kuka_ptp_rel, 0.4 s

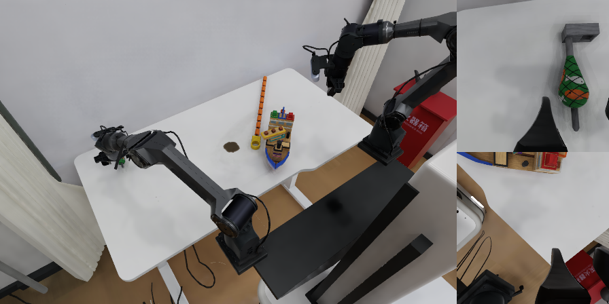R joints 27 71 -46 -14 65 -17, 208 -249 307, 14 -15 -98, 75 -63 20, 38. L joints 22 159 -126 -22 36 43, 573 459 52, 44 -6 -90, -15 -99 -1, 60. Camera -257 508 932, 53 -37 -77, -57 -82 0

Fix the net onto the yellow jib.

R: GRIP(36.9)
L: PTP_REL {A1 -0.16, A2 5.16, A3 -7.56, A4 0.96, A5 2.17, A6 -1.63}
L: GRIP(60.4)
